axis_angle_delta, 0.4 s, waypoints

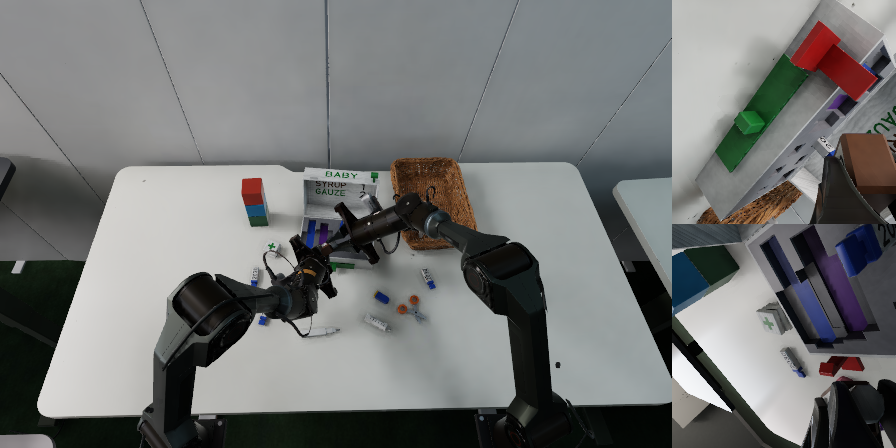R 421 25 100, 7 73 -67, -56 -53 -64, 19. L 395 62 93, 80 -18 -57, 57 52 64, 24. Camera -89 43 963, 55 -2 -84, -2 -100 1

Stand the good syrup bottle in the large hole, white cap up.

right rotation: 0.94 0.34 0.09 0.6; gripper: 0.9
left position: 0.1 0.0 0.0; rotation: -0.69 -0.45 -0.57 0.2; gripper: 4.0
